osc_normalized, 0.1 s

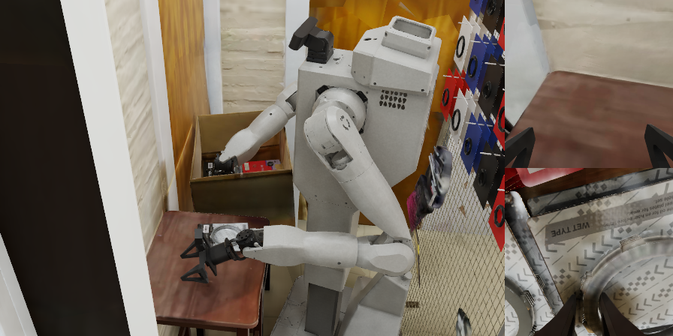R 472 -75 -132, 0 -1 -100, -20 98 -1, 20. L 339 494 89, 82 44 -36, 48 -88 0, 89. Camera -284 1474 1233, 31 -76 -56, -93 -38 0

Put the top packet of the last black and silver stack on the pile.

[0.000, 0.000, 0.000, 0.000, 0.000, 0.000, 1.00, 0.000, 0.000, 0.000, 0.000, 0.000, 0.000, -0.98]
